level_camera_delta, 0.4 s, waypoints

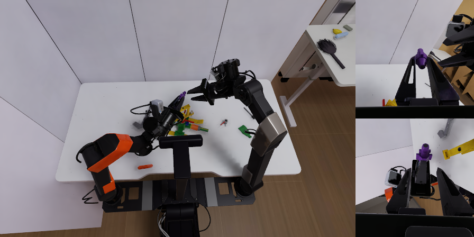R 62 616 452, -84 51 18, 49 86 -12, 38. L 20 641 456, 51 -19 84, 69 -48 -54, 17. Camera 921, 1 87 49, 100 -1 0

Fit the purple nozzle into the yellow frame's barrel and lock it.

R502499501501501500501 L500500500500500500483
